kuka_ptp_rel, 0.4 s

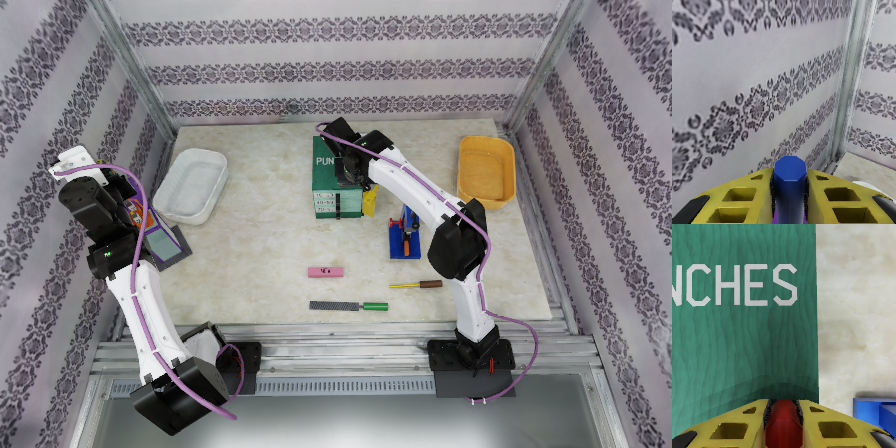R joints 39 121 119 -66 18 35, 414 -37 180, 47 -2 -88, 1 -100 2, 14. L joints 30 54 57 -8 -2 -1, 293 490 386, 83 55 -9, 55 -83 1, 15. Camera -162 3 957, 49 1 -87, -1 -100 -2

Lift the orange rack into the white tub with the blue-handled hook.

R: PTP_REL {A1 0.80, A2 -1.46, A3 2.90, A4 -3.46, A5 1.96, A6 1.81}
R: GRIP(32.5)
L: GRIP(0.0)
